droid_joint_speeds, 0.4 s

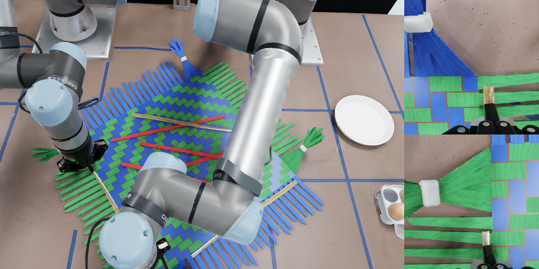R joints 90 -68 115 -139 -90 146, 527 -235 18, 0 0 -100, -56 83 0, 0. L joints -111 -158 -31 -81 90 -56, 772 -67 19, -1 0 -100, 56 -83 -1, 1. Camera 870 14 802, -50 6 -87, 1 100 6

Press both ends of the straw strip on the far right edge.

[0.00, -0.07, 0.00, 0.00, 0.01, -0.02, 0.69, 0.00, 0.06, -0.04, 0.01, 0.00, 0.00, 0.69]
